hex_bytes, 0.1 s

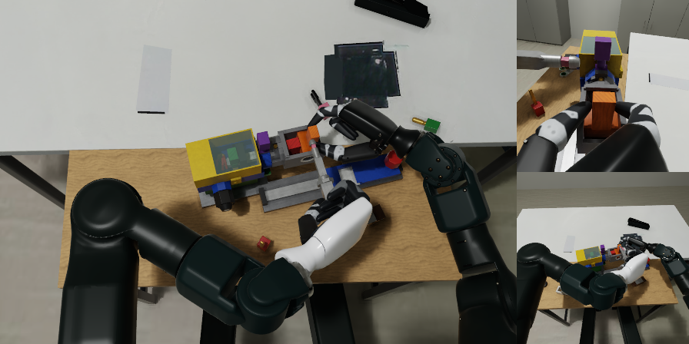R 89 859 327, -95 25 -18, -20 -6 98, 21, tips 7 75 187, 23 118 185, 7 87 132, -14 98 127, -34 112 121. L 111 811 204, 0 70 71, 98 -16 15, 18, tips 11 105 180, 1 132 194, 15 94 146, 37 102 140, 57 114 131. Camera 1017, 0 96 29, 100 0 0

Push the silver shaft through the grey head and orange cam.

800800800800800800FFF8008008008008008008008008008008008008008008007AC8018347F681B808FFF800800800800800800800800800800800800800800800
